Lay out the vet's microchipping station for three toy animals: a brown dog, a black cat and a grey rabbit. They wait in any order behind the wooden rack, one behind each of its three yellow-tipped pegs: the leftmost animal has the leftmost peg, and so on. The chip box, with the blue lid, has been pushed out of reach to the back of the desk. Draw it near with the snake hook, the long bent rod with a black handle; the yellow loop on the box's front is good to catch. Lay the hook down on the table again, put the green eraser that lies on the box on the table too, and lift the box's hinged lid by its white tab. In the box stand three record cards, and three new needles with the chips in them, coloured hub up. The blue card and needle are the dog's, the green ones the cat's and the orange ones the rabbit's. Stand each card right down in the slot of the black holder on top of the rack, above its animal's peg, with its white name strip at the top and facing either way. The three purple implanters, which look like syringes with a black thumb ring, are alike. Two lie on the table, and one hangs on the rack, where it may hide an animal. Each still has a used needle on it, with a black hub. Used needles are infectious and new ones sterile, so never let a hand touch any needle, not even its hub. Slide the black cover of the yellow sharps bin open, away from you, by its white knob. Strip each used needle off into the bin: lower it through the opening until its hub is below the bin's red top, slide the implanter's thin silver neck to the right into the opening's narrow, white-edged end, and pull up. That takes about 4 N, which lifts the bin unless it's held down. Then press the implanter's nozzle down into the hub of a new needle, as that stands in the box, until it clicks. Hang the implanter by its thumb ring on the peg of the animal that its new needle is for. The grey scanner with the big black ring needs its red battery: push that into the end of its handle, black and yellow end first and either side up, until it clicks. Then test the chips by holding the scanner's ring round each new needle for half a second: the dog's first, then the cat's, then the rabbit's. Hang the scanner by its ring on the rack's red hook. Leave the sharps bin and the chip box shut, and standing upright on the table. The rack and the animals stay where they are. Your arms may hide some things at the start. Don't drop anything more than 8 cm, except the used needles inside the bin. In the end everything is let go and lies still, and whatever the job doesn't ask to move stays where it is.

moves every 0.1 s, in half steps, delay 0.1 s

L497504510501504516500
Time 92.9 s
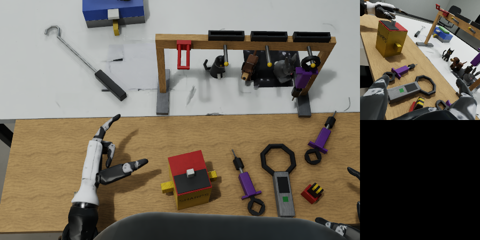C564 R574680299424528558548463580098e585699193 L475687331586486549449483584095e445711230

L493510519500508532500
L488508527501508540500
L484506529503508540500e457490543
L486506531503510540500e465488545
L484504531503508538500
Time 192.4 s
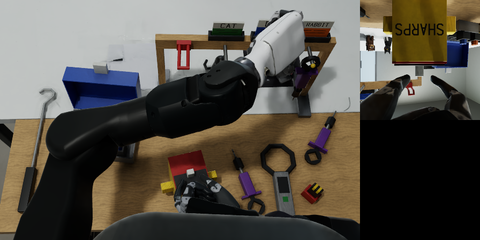C564 R506683308477533592403500476031e605669271 L541642365499562579594475521035e461639309

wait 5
R497502508
R495504514
R493504517
R493500513e495484516
R491500513e495482518
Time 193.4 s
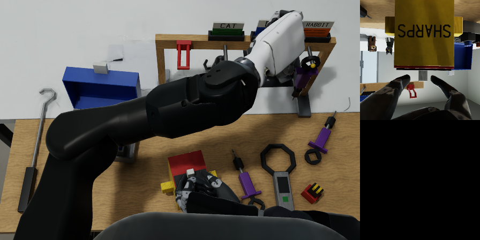C564 R507684311479534592403500477031e605668272 L541642365499562579594475521035e461639309

R493502513
R495504512
R494502504500498502467
R494500500500498502467
R496500498500498500490
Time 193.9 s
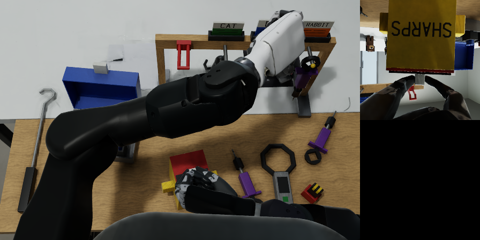C564 R506685314479533592403500477014e604667274 L542642365499562579594475521035e461639309

R496500498500498500492
R496500498500498500492
R496500496500498500492
R496500496
R498500496
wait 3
R500504500
R500510500
R495508518
R492506533
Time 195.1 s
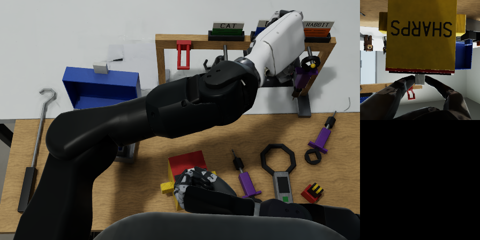C564 R505685314477532592403500476014e604667275 L542642365499562579594475521036e461639309

R493504537
R494504532
R496504526
R498504522
R497504518
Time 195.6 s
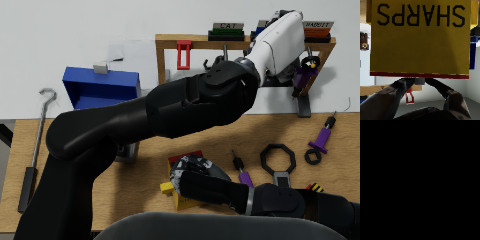C564 R503685321477532592403500476014e601666278 L542642365499562579594475521036e461639309

R499504518
R499504518
R501504514
R503504510498504500514
R506502506500504500509
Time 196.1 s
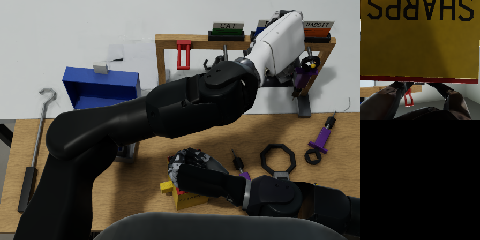C564 R502685324477533592403500476014e600665279 L542642365499562579594475521036e461639309

R506500504500502500522
R506498504500502500518e504488506
R504498504500502500511
R504498504
R504498506
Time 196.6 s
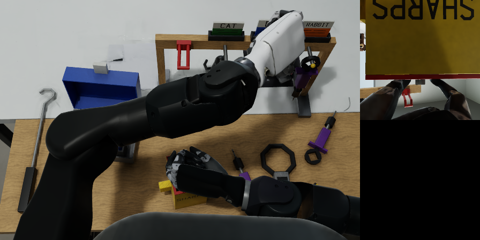C564 R502685323477533591403500475029e600664280 L542642365499562579594475521036e461639309

R506500506
R506500504
R504500502
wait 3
R505482482
R511464461
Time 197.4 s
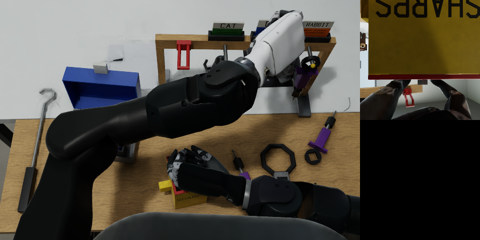C564 R503684323479533592403500478029e601664279 L542642365499562579594475521036e462640309

R518472441500498504526 L517520487506504506500
R526490434501498508526 L534542476513506509500
R531506432499502510515 L548558465513510511500
R523512450498502506505 L540550469507508508500
R523524454498500504526 L536550473507508508500
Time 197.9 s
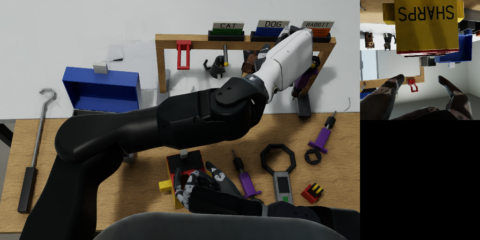C564 R508681309476532592403494477051e608666272 L548649361499555584597480515036e465643308

R531532454500500504526 L536556475511508509500
R536542443496500504514 L540570471511508511500
R535558453496502500516 L544576475511508513500
R534566466496502496515 L547574481511510513500
R530568476496502494509 L543568485509508513500
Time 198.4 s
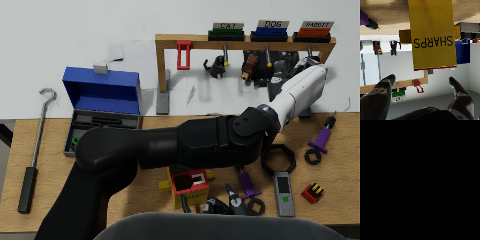C564 R515690300477530592403493478085e614670261 L556662357500544590599488506036e470649306

R521548485 L529546490505506508500
R514542493498500496500 L528536496502506506500
R508538499500500496500 L524530504505506508500
R508538501500500494500 L522530506505504508500
R506530500500500494500 L520524505504502506500
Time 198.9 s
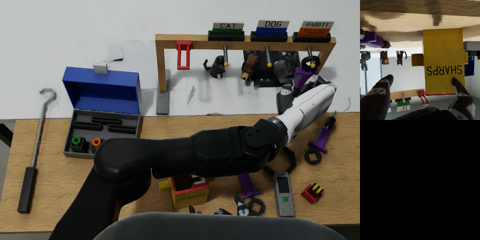C564 R519700299479532592402497479086e616673255 L562670357501540591600495501036e476653303

R504522498 L518520503504502504500
R502518498 L516518501502502504500
R500516498500498498500 L512516501502502504500
R500516498 L512514501502504504500
R500516498500498498500e497514486 L512514501502504504500
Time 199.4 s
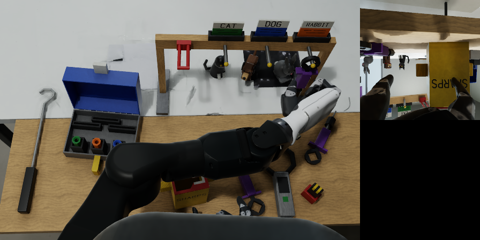C564 R521704300480533592402499479086e616673254 L566674358502538592600498499036e480654301

R500516498e497514486 L510514501
R500510498 L508508499
R498504498 L504504498
L502502498
hold
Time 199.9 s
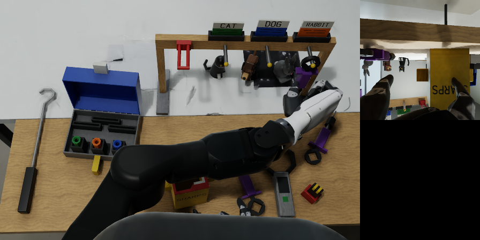C564 R521706300480534592402500479086e615675253 L567675359502538593600499498036e482654301

hold
hold
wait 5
L501506510
L499510518502500500500
L498512522
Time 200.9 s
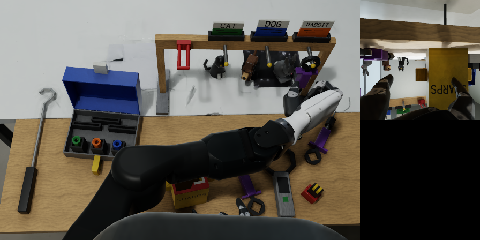C564 R521706299480533592402500479086e615675253 L567676360503537593600499497036e482654300

L499512518
L501508512
L501504510
L501504512
L499504514
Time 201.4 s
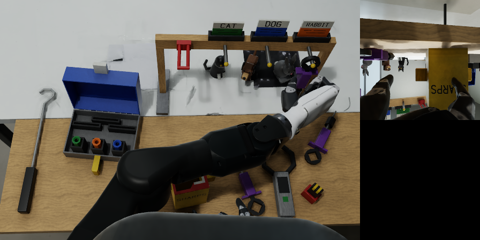C564 R521706299480533592402500479086e615675253 L567678363503537593600499497036e484655299

L499504514
L501502508500498500461
L502500502500498500461
L502498500500498500484
L502498498500500500483
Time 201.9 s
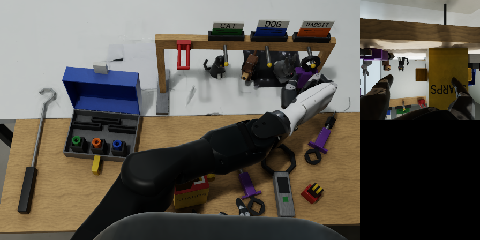C564 R521706299480533592402500479086e615675253 L567679365502537593600499498022e486655299

L502498498500500500483
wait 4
R474498498502498500500 L500488498504502500490
R448496498504496504500 L498478496510504499490
R430498507500500502500 L497484482508504499490
R431504517496504496500 L494492470
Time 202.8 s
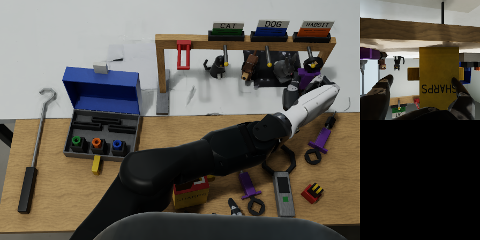C564 R514707300479532592402500478086e611678255 L567677363503534594600499497022e484655299

R455500513 L493496462
R478494506 L495496460
L469494462502508500490
L447490462502518498490
L428492471502518498490
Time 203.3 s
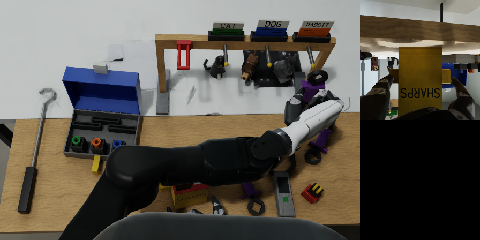C564 R507706301480533592402500478086e604682259 L566674351512532594599497489022e475655302

L418490480502516500490
L418486476502518498490
L426484473502520498490e398502507
L424484473502518498490e400502501
L424484471502518498490
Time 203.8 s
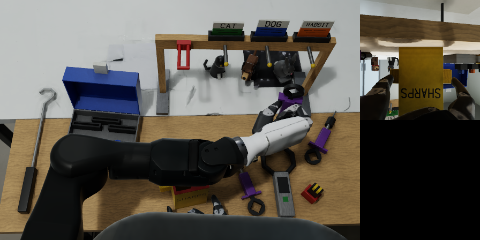C564 R507706301480534592402500479086e604682259 L551670342529531591596495472022e453654306

L428484471502516498490
L426482473502516500490
L428478469502518500490
L430478471502518498490
L430476473504516498490
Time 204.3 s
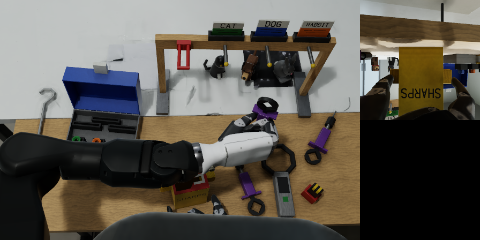C564 R507706301480534592402500479086e604682259 L537665332545529584589494454022e434651304

L430476471504516500490
L432476469502516500490e420486473
L430476469502516502490e420488469
L428480467502516502490
L430488469500516502490
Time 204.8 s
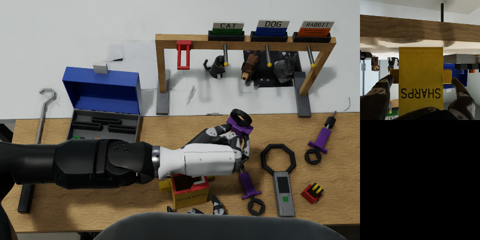C564 R507706301480534592402500479087e604682259 L523659322559527576579496439022e417647299

L430494471498514504490
L432496471498514504490
L436498470500512504490
L455502483500506502490e458500469
L461508489498504504490e466506472
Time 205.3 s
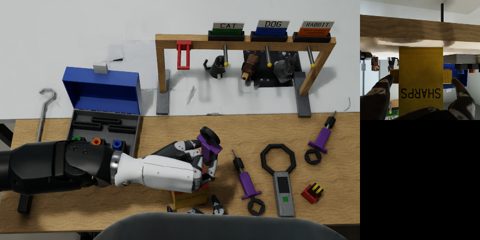C564 R507706301480534592402500479087e604682259 L510658314568529568571497430022e404643292

L467514486498504504490
L467514486498504504490
L473510490
L477508492498502502490
L481506491
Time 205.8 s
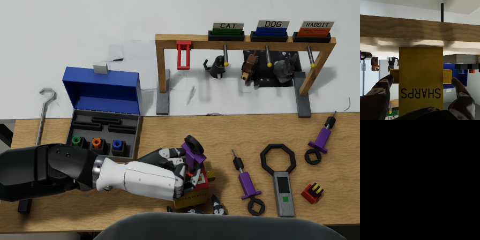C564 R507706301480534592402500479087e604682259 L505661311570532565568498427022e398643288

L483506491500502502490
L483506491500502502490
L483506493500504502490
L486504495
L492502499e493510490
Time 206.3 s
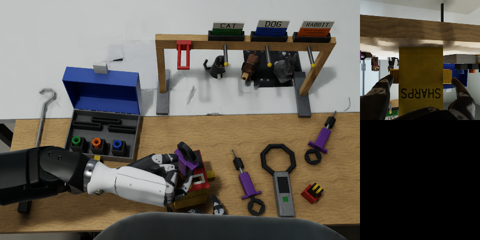C564 R507706301480534592402500479087e604682259 L502662309571533562566499425022e396642286

L496502500e495512492
L496504500
L498504500
hold
hold
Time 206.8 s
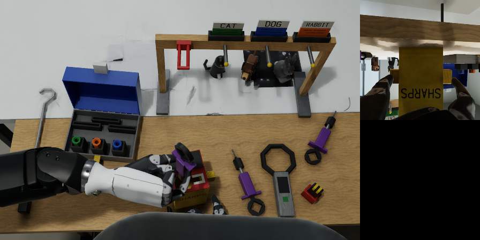C564 R507706301480534592402500479087e604682259 L501662309571532563566499425022e395643285

R497504510
R495508520
R496506524
R493502519502498504500
R493498515
R495500512
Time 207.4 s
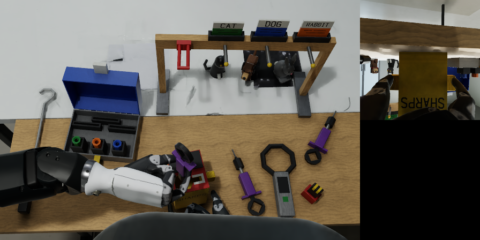C564 R507709305480534592402501479087e603681260 L501662309571532563566499425022e395643285

R495498514
R495500516
R495500516
R495498508500500502460
R496494504500500502460
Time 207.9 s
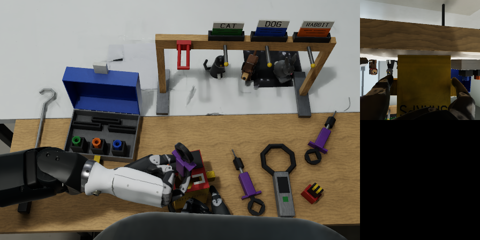C564 R507710308480534592402501479072e602681261 L501662309571532563566499425022e395643285

R498496502500500502460
R498496502502500502460
R498496500502500502460
R498496500
R498496500
R498496502
hold
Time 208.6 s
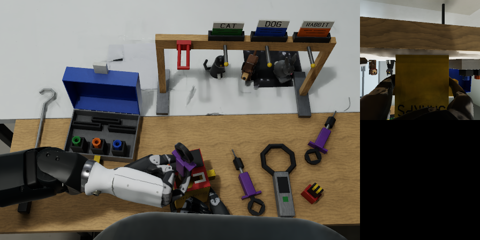C564 R507710308480534592402501479072e602682262 L501662309571532563566499425022e395644285

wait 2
L500528502
L502556504
L502576502
L504580498
L504568496494500500490
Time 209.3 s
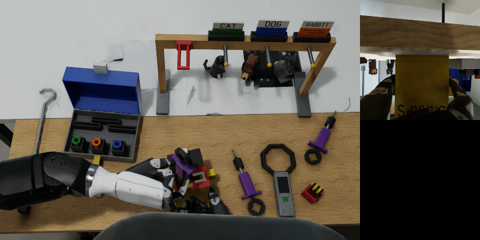C564 R506710308480534592402501479072e602682262 L501673310571532563566501425022e397650284

L502558496e509558479
L514530499e513550487
L524516502
L532506502
L532498506
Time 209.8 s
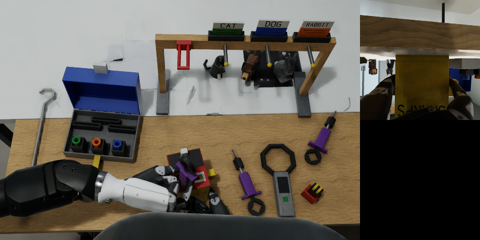C564 R506710308480533592402501479073e602682262 L504681310571534562566499425022e400659283

L533498508
L533496510
L524482504
L512470501
L504458502
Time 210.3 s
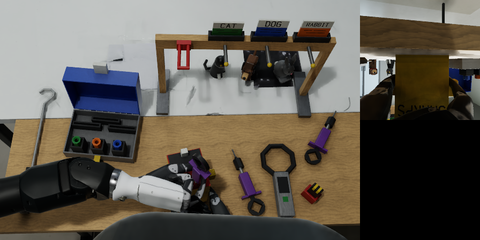C564 R506710308480534592402500479073e602682262 L509680312570534562567499425022e404660286

L502454500
L502446502e494478506
R502506500 L502434502e495474508
R504506500 L502452502
L500482502
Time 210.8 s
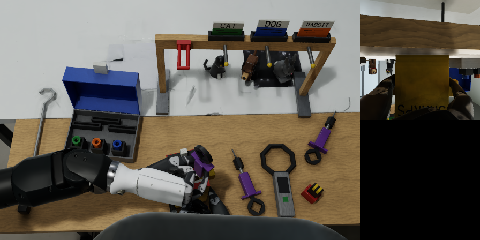C564 R506710308480533592402501479073e602682262 L510669311571533562566499425022e403656287

L500494502
L500496502
hold
hold
hold
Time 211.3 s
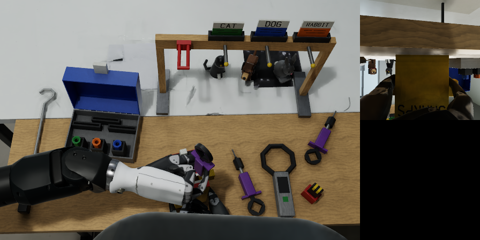C564 R506710308480533592402500478073e602682262 L510669312571533562566499425022e403655288

hold
hold
hold
R500500500500500500525 L473498510500488500490
R500500500500500500525 L443498522500478498490
R500500500500500500520 L430498525498476500490
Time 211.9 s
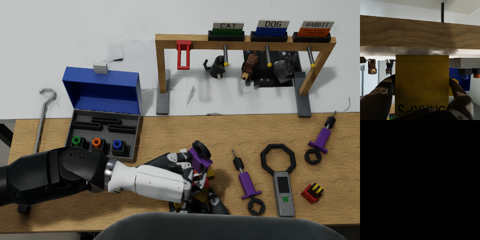C564 R506709308480533592402500478085e602682261 L506667314567532567571499429022e400654285

R506496478498500498505 L424506527496474500490
R513488455 L424506527498474500490
R516486445 L426508525498474500490
R511498463 L426512525498474502490
R507506485 L424514525500474502490
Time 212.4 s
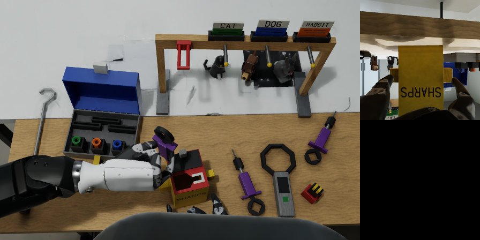C564 R507706300479533592402499478087e604681259 L490668320552533579584499446022e390651276

R504506498 L428516525500474502490
R504506500 L428520525500474502490
R504504500 L428524525500474502490
R504506500 L428526525500476502490
R502504500 L428530527500476502490
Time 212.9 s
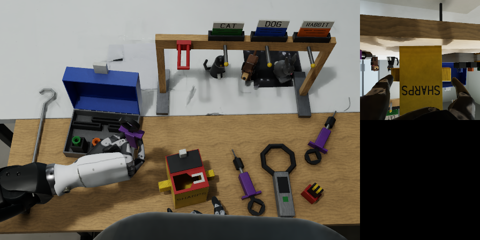C564 R508706300479534592402499478087e605681258 L474671327535533588593499464022e384650267

L428532529500474502490e483518457
L432532527500476504490e487524459
L439538520498478502490
L447544516496482502490
L457536515498484500490
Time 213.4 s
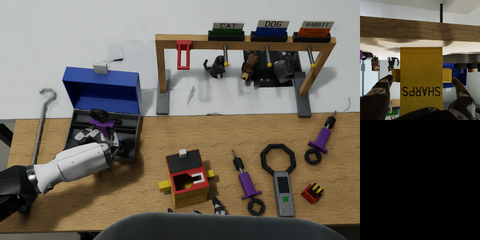C564 R508706300479534592402500478087e605681258 L459677333518533593598500481022e381653260

L467524514500488500490
L478516508500492500490
L486516503e503528484
L490518503502496502490e505534482
L494530498
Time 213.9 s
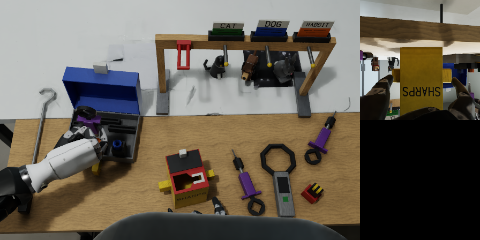C564 R508706300480534592402500478087e605681258 L454679337510530595599500489022e381655257

L496532496
L494522500498498500490
L494518500
L496516500e507526487
L498512500e505524488
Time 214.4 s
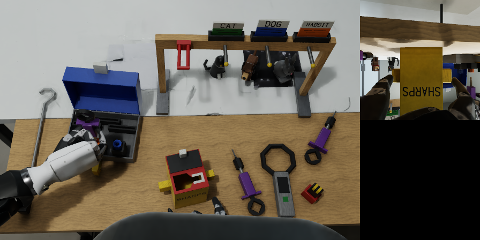C564 R508706300480534592402500478087e605681258 L452683337509531595600501490022e382659255

L500514496
L502512494
L502506496
L502504498
L500504498
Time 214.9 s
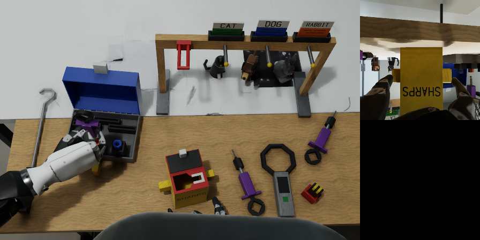C564 R508706300480534592402500478087e605681258 L452685337509532594600500491022e382661254

hold
hold
hold
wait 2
L500506498
L500512498500498500490
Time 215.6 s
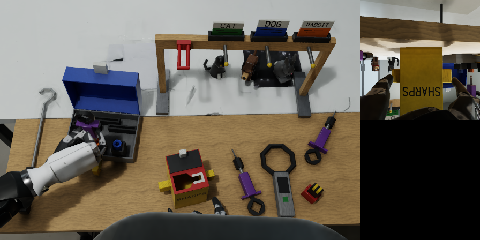C564 R508706300480534592402500478087e605681258 L452685337509532594600501490022e382662254

L500514498
L502514496
L500516498e507524489
L502516498e509526487
L502520496
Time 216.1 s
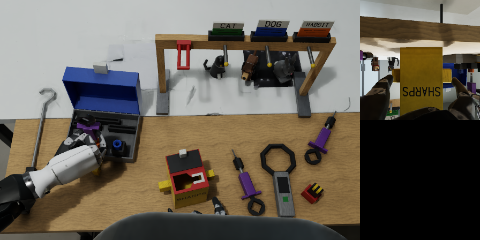C564 R508706300480534592402500478087e605681258 L452688337508531595600501491022e383665253

L502522494
L500516498
L502516496
L502518496e509522489
L502518494e509524487
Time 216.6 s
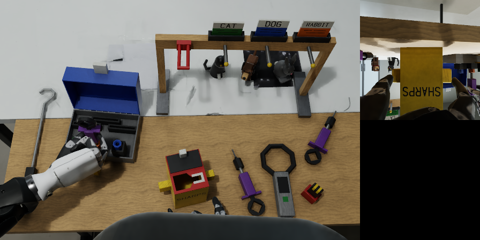C564 R508706300480534592402500478087e605681258 L452691336508531595600501491022e384668251

L501522492
L501524492
L501524492
L501518492
L503512492e503510492
